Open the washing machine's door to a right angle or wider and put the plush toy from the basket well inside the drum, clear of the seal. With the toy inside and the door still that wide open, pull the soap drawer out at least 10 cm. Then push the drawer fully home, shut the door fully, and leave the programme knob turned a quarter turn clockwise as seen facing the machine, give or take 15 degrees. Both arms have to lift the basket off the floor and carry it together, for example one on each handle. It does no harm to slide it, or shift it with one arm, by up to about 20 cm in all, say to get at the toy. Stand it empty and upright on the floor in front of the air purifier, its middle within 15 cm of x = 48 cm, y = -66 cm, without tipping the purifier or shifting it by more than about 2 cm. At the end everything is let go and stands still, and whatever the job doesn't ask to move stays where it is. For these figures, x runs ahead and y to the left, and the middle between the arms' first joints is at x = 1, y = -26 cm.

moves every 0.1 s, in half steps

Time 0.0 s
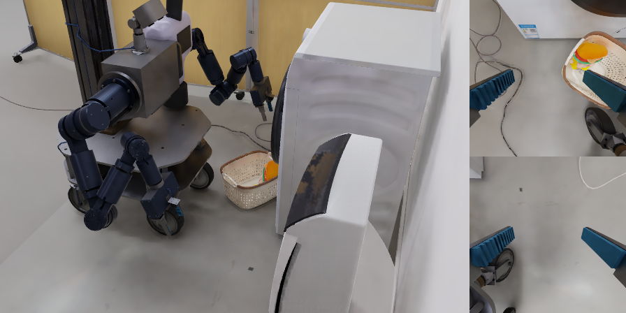C534 R445773554530595492466503406092e384753541 L540773743527596490463500407092e492753784

L501500504e500500504
L508500514500496500500e501496513
L512502532502490499500e500494528
L519502549502484499500e499490541
L523500566504480499500e497486555
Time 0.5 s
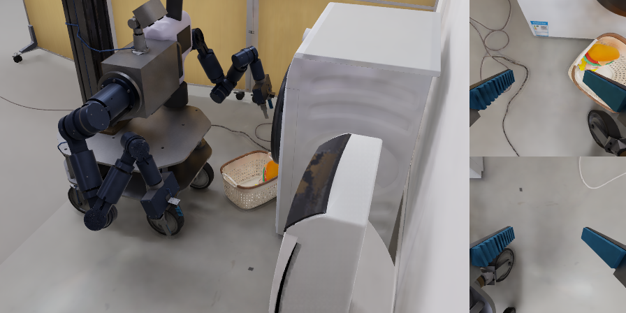C534 R445773554530595492466503406092e384753541 L542773753528596494472503404092e492751791

L527496582505478496500e497480565
L530490596505474496500e494472575
L531482608506470493500e493464582
L534470618507470491500e490454587
L536456623506468489500e489442590
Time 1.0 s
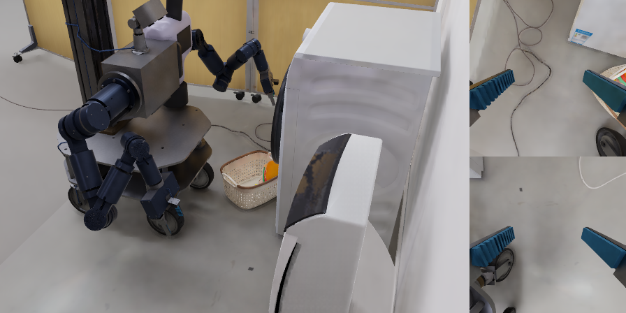C534 R445773554530595492466503406092e384753541 L550768782533594509499509400092e490741812

L537438625507468485500e486432591
L536420623507468480500e482420588
L537400619506468476500e483408584
L536382606506472472500e482398575
L537364591508476469500e480388565
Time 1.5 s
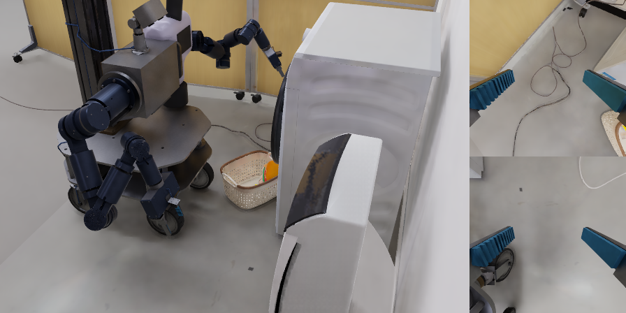C534 R445773554530595492466503406092e384753541 L560741814548584526530512405092e485716834

L535348570507480467500e484378553
L534334545505486464500e483372539
L532324518505492462500e484368525
L528318485505496462500e488364509
L523318453505502464500e491364493
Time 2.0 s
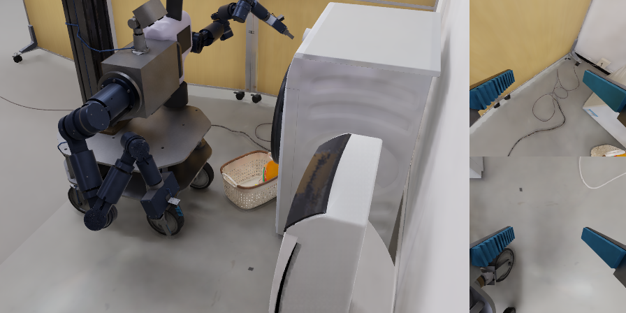C534 R445773554530595492466503406092e384753541 L568695819571561535542504409092e481682841

L517326421504510464500e492370479
L509338389502516467500e492376467
L500352365501522470500e493382453
L491376341503526475500e495390442
L478396324503530480500e498398432
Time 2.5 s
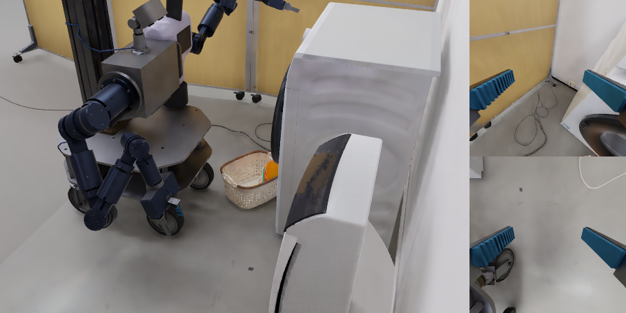C534 R445773554530595492466503406092e384753541 L568655784590538521524496403092e480650830

L467424313502532484500e498410428
L458448311501534487500e499420423
L448472312503534492500e498432422
L438492320503534497500e499440419
L433510331503534501500e499452423
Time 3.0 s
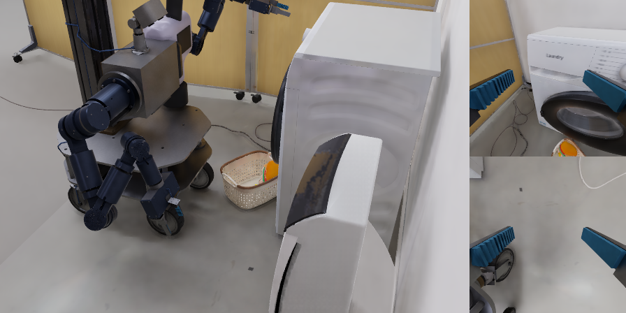C534 R445773554530595492466503406092e384753541 L554646734595530492492498400092e479630809

L431522348505530502500e499460425
L430532368504526505500e499466430
L435536390503524507500e499476441
L442534409503520507500e499482451
L452530431502516506500e497486458
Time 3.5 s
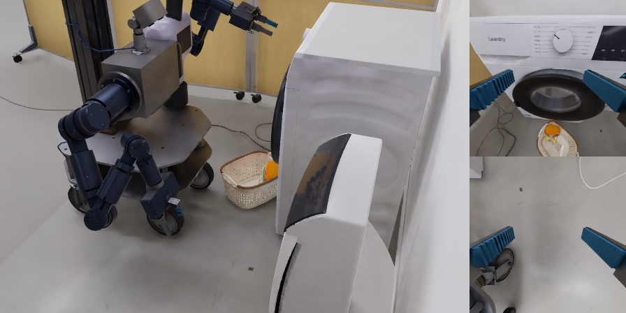C534 R445773554530595492466503406092e384753541 L537654704589536472470501405092e479623793

L464524452501512504500e497492471
L479512474501506502500e500494483
L492504490e499498492
hold
hold
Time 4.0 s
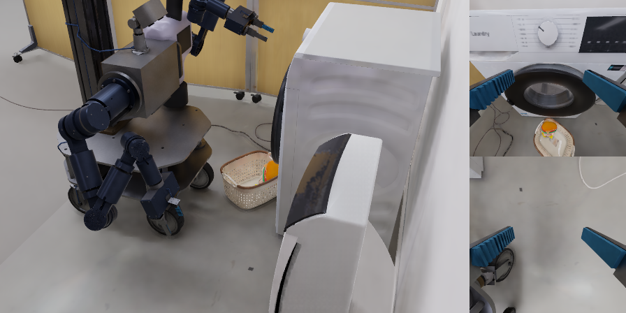C534 R445773554530595492466503406092e384753541 L533657699587537469466501406092e479622790

hold
hold
R503500501e500500500
R515498505501498497500e504498499
R530496510502496493500e506498498
R543494518502496489500e507496497
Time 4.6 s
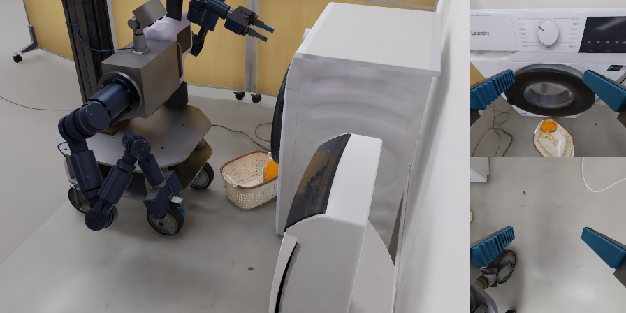C534 R449773556534594494468505405092e385752541 L533657699587537469466500406092e479622790

R555490522503496486500e511494496
R568488526504494483500e517492494
R578484530506492481500e519490493
R584480536505490479500e521488494
R592476540504490477500e523486493
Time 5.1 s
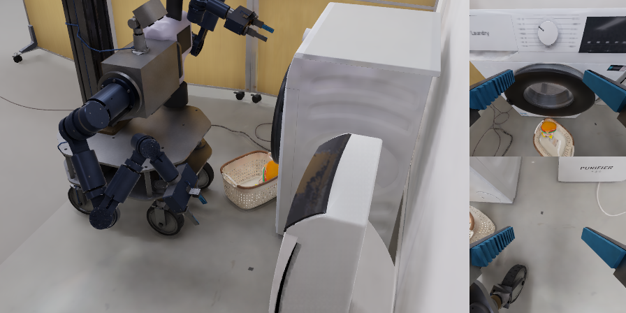C534 R470768565550586501477515404092e389750539 L533657699587537469466500406092e479622790

R598470544505490474500e525486493
R600466548506488472500e524484491
R598462550506486472500e524484491
R598458555504484471500e527482492
R597454557503484469500e527480492
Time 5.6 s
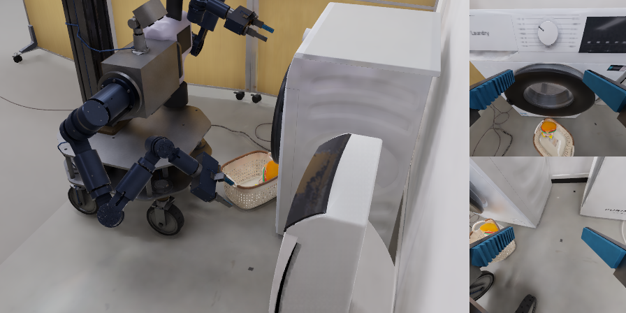C534 R497758579571569513495524403092e396746537 L533657699587537469466500406092e479622790

R590450558505484468500e527480492
R586448562505482468500e527478492
R579446562503480469500e529476493
R571444563501480470500e529476493
R563446564501480470500e528476494
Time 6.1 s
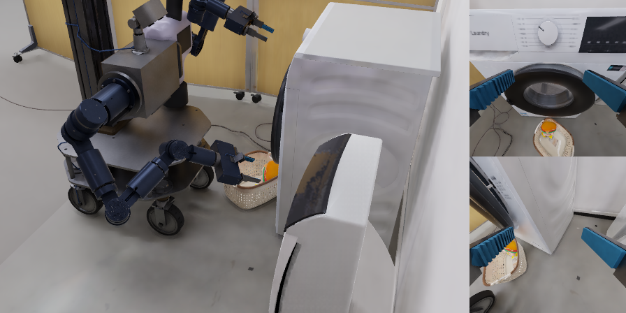C534 R518744597584545530520525405092e404740535 L533657699587537469466500406092e479622790

R554448563501478470500e525476493
R545448562502478471500e523476493
R535452559501478474500e524476495
R525456559501476474500e521476494
R517460556499476475500e519478495
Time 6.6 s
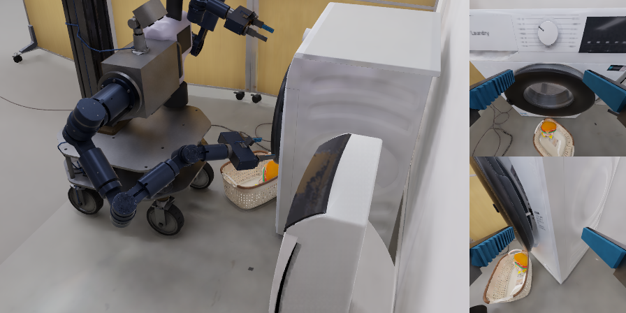C534 R528731613584522549546517413092e410733534 L533657699587537469466500406092e479622790

R511466551498478477500e518478497
R503470548498478479500e518478495
R497476544499480481500e516480496
R495480538498482484500e514482497
R493484533497482486500e512484498
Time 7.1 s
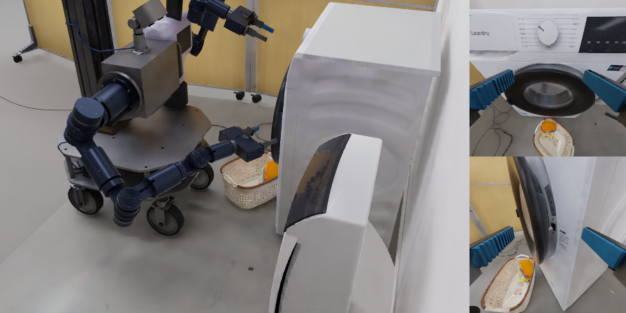C534 R528724626576508564564506423092e414728533 L533657699587537469466500406092e479622790

R491486527500484489500e510486498
R491490521500486489500e508490499
R491494516499490492500e506490500
R494496511499494496500e506492498
R498498505e504492499
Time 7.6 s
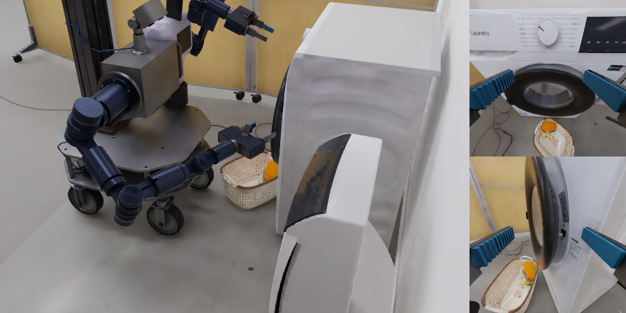C534 R526722630570504571571501430092e416726533 L533657699587537469466500406092e479622790

Re502496499
hold
hold
hold
hold
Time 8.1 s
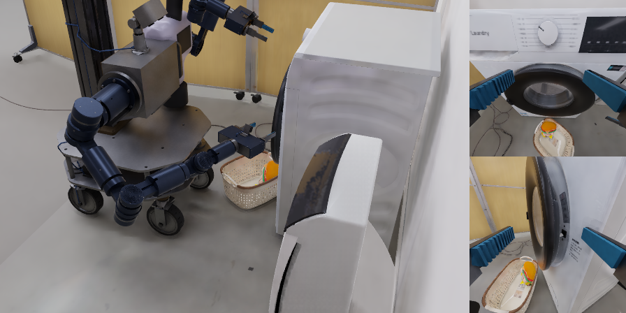C534 R526722630570504571571501430092e416726533 L533657699587537469466500406092e479622790

R508500510500498500478
R516498520500498500478
R517496521499500498495
R516498524
R517500521
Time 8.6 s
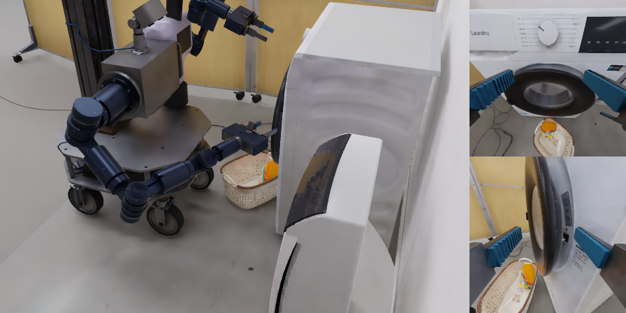C534 R530722635570503572572500430071e420726536 L533657699587537469466500406092e479622790

R517498521
R517496521
R513498517
R513500517500500500493
R516500520500500500493
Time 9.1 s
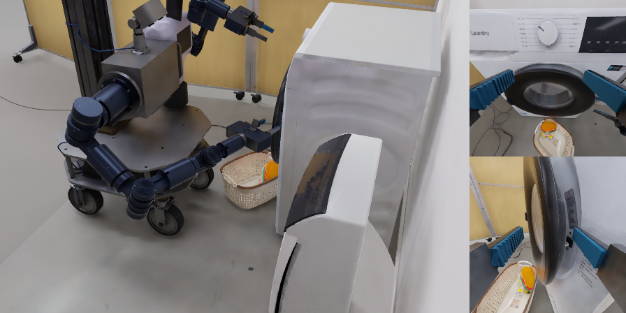C534 R534722640570504572572500430066e425726541 L533657699587537469466500406092e479622790

R519500521
R519500521
R519498523
R519500523
R517500521
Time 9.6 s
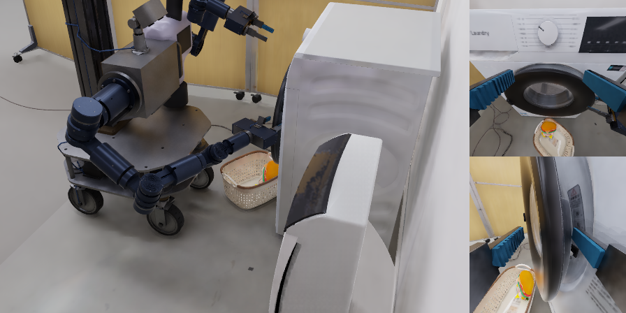C534 R539722645570504571571500430065e429726547 L533657699587537469466500406092e479622790

R512500515
R494498511501500502494
R478498510499500503494
R475500512
R476502509498498501500
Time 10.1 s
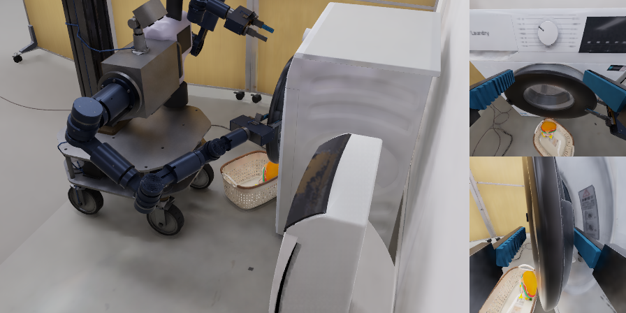C534 R536722649569505572572500431060e429727548 L533657699587537469466500406092e479622790

R476502509
R476500509
R478500510
R478500510499498503494
R475500512499498503494e496500495
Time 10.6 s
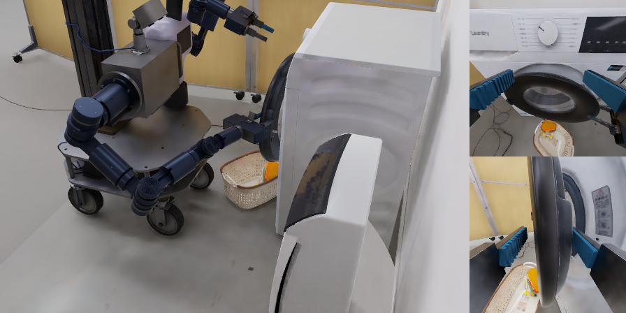C534 R529721652568506573573500432056e427729547 L533657699587537469466500406092e479622790

R475500514
R477502513498498501500
R477502513
R476500511498500501500
R476500511496500501500
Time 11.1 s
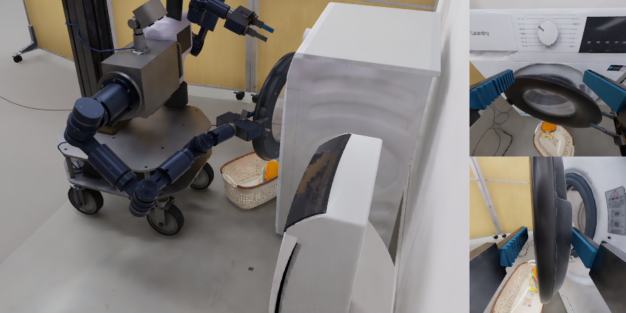C534 R523722655568508573574499432055e425731547 L533657699587537469466500406092e479622790

R477500513
R480500514499498503500
R479502517
R478500515e494518511
R478500515498498501500
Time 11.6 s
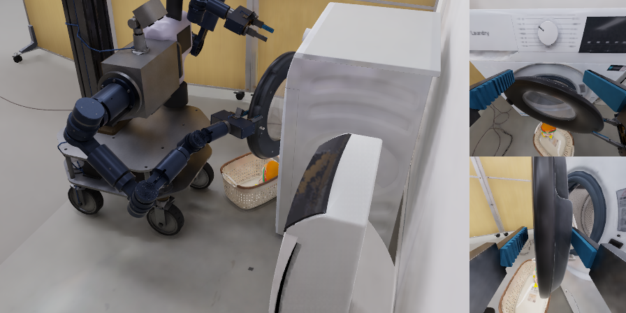C534 R517722658567510574574499433055e424733548 L533657699587537469466500406092e479622790

R477500517
R480502514
R480500514499498503500
R479500517
R479500519e496518517
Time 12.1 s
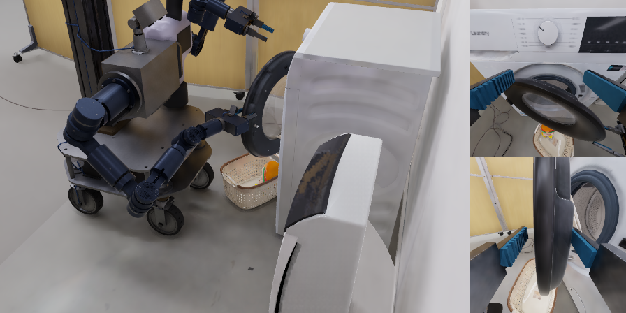C534 R512722663566512574575500434055e424735549 L533657699587537469466500406092e479622790

R479500519498500501500e496518519
R479500519499498503500
R479500519
R480500516498500501500
R480500516
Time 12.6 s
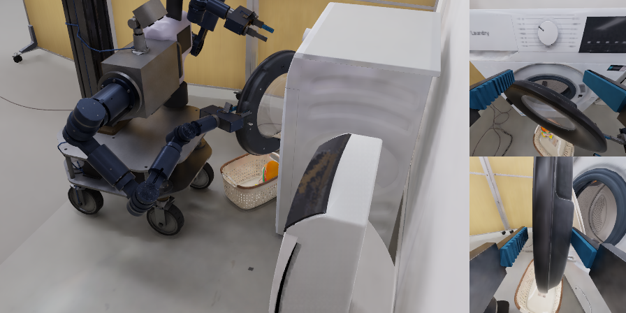C534 R506722667565513575575499434055e424738553 L533657699587537469466500406092e479622790

R481500518498498501500
R480500520
R480500520499498503500
R480500520
R482500520
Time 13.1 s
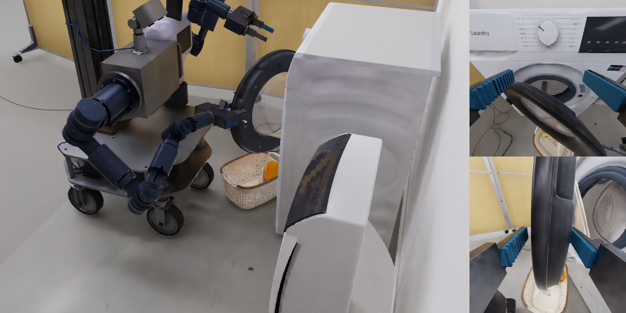C534 R501722673564515575576500435055e424739556 L533657699587537469466500406092e479622790

R482500520498498501500
R479496512498498501511
R476492505499500503511
R476490505
R476492505498498501500
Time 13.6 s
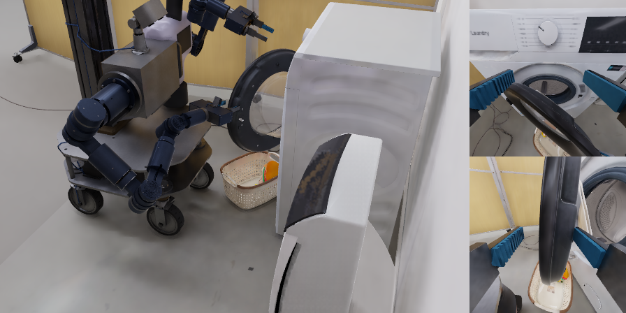C534 R495720675563517576577500436066e425740558 L533657699587537469466500406092e479622790

R478492504
R488496502
R489494494500500500526
R485488484500500500526
R485486482500500500508
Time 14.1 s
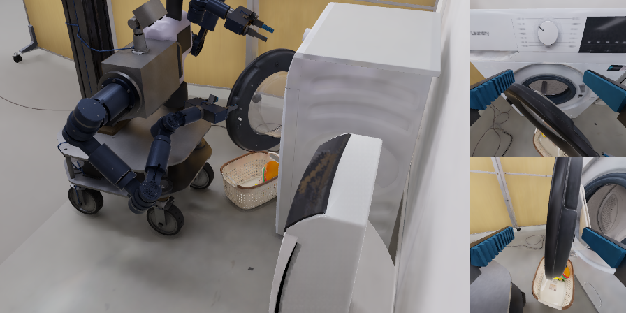C534 R490718674562517576577500437092e425739557 L533657699587537469466500406092e479622790

R485486482
R484486485
R485486484
R485488484
R493494492
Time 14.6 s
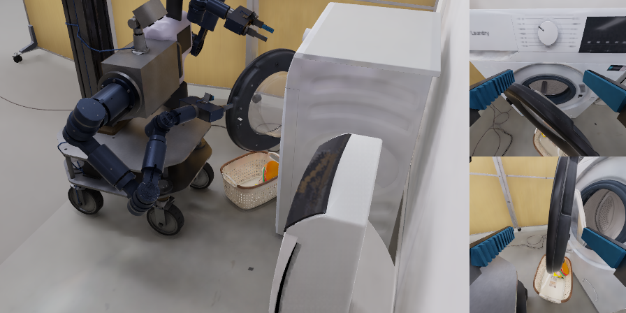C534 R486714670562517576577500437092e424738553 L533657699587537469466500406092e479622790

hold
Re496508506
Re496508506
hold
hold
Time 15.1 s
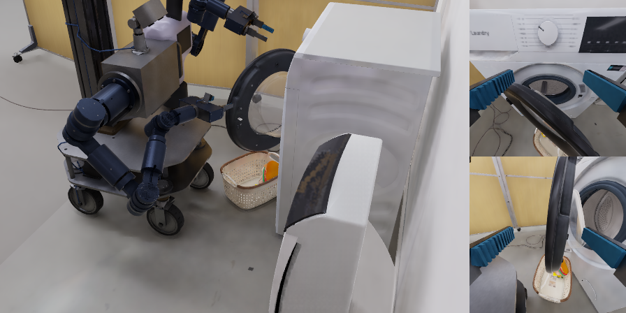C534 R486714669563517576577500436092e423738553 L533657699587537469466500406092e479622790

R501498497e500500500
R508494493504502500500e497502497
R516488485509506501500e493502494
R522482479511508500500e491504493
R526478473515510501500e488504490
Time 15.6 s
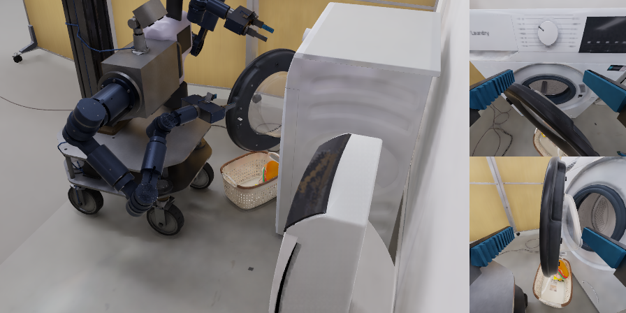C534 R490710666566512575574506433092e422738551 L533657699587537469466500406092e479622790

R530476467520512501500e485504484
R533472462519512499500e483504483
R531470458521510498500e480506482
R528470455523510498500e477506479
R525474454523508498500e474506478
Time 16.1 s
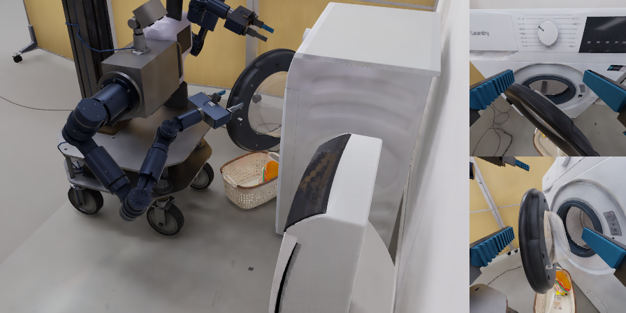C534 R498702656573496569568521429092e417739546 L533657699587537469466500406092e479622790

R521476454521506498500e474504478
R515482456518504497500e472504477
R510488460518502497500e470504477
R505496462515500499500e470502477
R500504466511498500500e469502475
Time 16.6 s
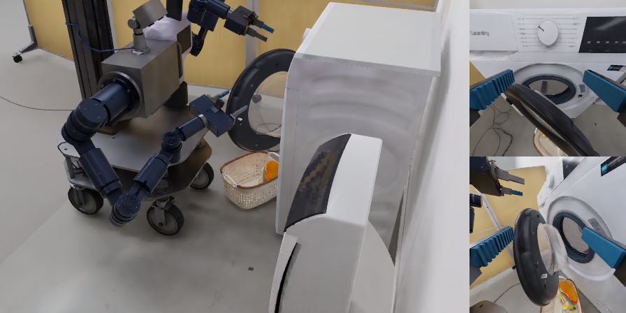C534 R500699645573484566567533433092e409740540 L533657699587537469466500406092e479622790

R496514472508496503500e467500476
R493526475504494505500e468500478
R491538478503492507500e465500477
R490548480499492509500e466498479
R489556483498492511500e469496480
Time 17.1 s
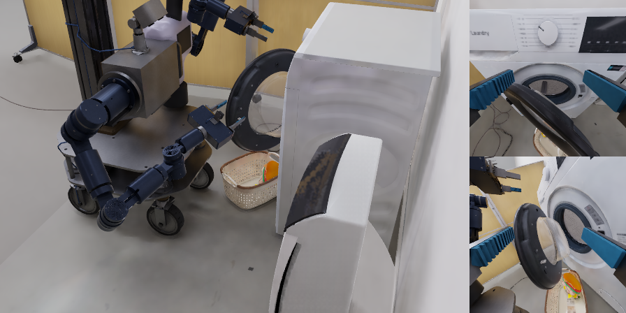C534 R498708639569487571569541440092e400739533 L533657699587537469466500406092e479622790

R489562483497494514500e469496482
R488568481492496514500e471494481
R488570479492496518500e474492482
R490570478492496518500e476492483
R491568478490496514500e476500492
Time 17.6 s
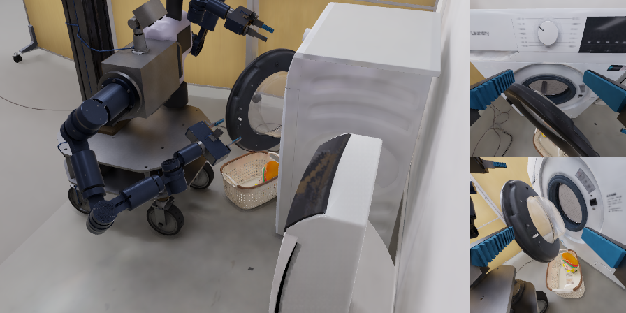C534 R495727634567503575564549441092e393738529 L533657699587537469466500406092e479622790

R492564479493498515500e480500493
R493554481493500515500e485498493
R494544483494500511500e487498494
R495530487494500507500e490498495
R497516493e495500498
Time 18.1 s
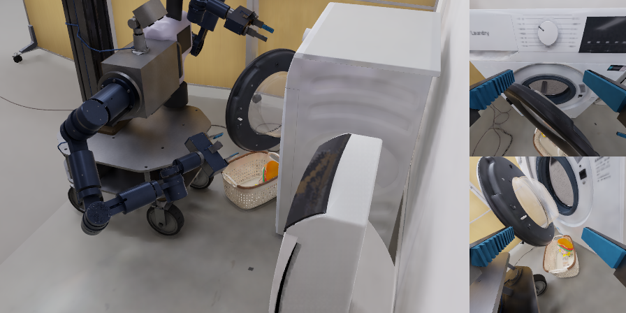C534 R493739630565515575559553439092e390737527 L533657699587537469466500406092e479622790

R500504496e497500499
hold
hold
hold
hold
L504498499501498502500e500500496
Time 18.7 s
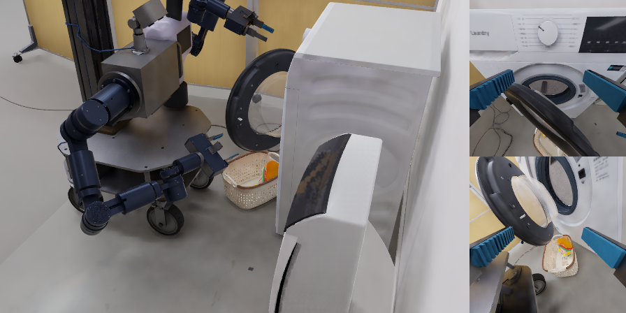C534 R493740630565515575559553438092e389737527 L533657699587537469466500406092e480622789

L510496494500496504500e508500486
L522496490498492507500e514502475
L531498486499488509500e521504464
L539502483499486513500e525508454
L543508479500484517500e529512446
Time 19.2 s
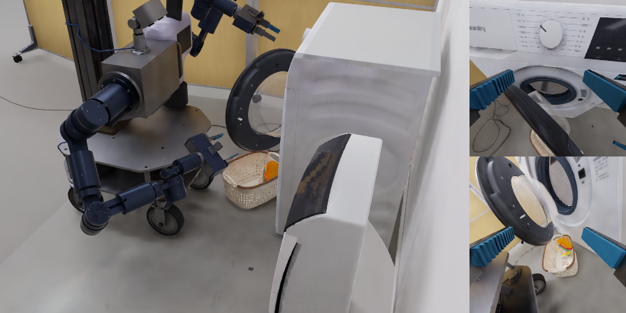C534 R493740630565515575559553438092e389737527 L541656695586545477476496403092e484623780

L545516478502482521500e532516438
L543526479500482523500e534522433
L542538480501482525500e536528431
L537548479502480527500e534532427
L531556480503480529500e529536425
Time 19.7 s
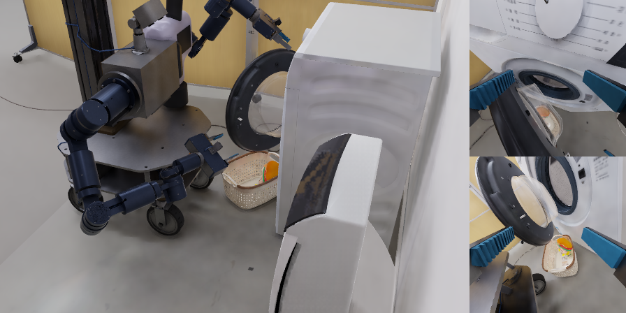C534 R493740630565515575559553438092e389737527 L553665690576565493496494400092e493630762

L523566483503484531500e527540430
L515568484503484531500e524542433
L508570486503486531500e519544437
L499566487503488529500e515542445
L495560491504490526500e510538453
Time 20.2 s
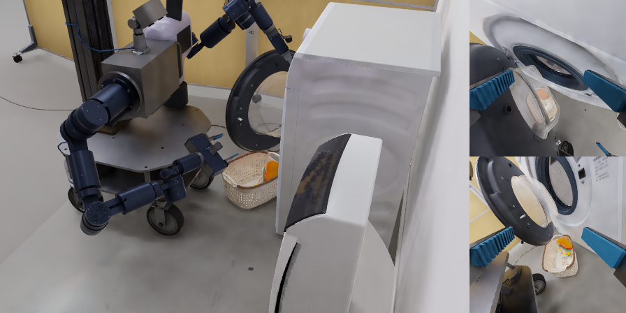C534 R493740630565515575559553438092e389737527 L556682686555583504511498401092e499641746

L493552494502492521500e507532463
L493540494501494515500e505524474
L497522497502496510500e502514482
L497508499e499504492
hold
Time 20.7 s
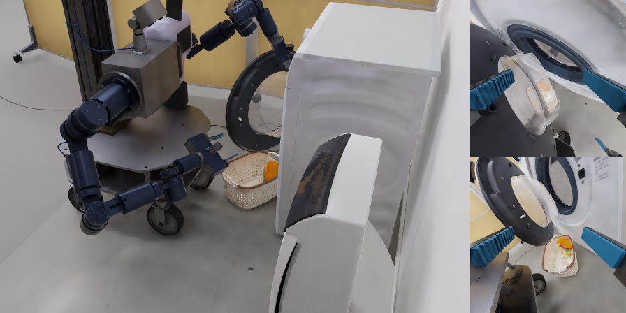C534 R493740630565515575559553438092e389737527 L554689685546589507515500401092e500645741

hold
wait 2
L492500507500504500500
L483500517501508502500
L482500520499508503500
L482500520499506503500
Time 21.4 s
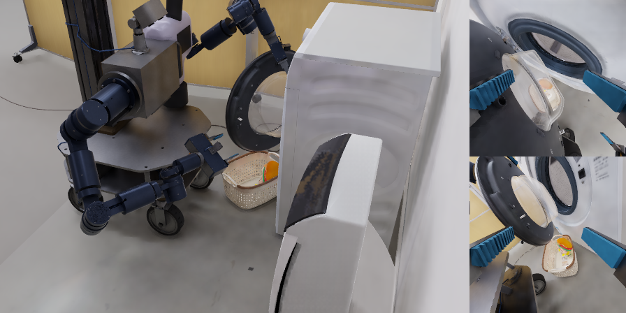C534 R493740630565515575559553438092e389737527 L551690688545589505510500400092e502644747

L482500520501506502500
L481500518499508503500
L480500520499508503500
L488500513
L490500514501504502500
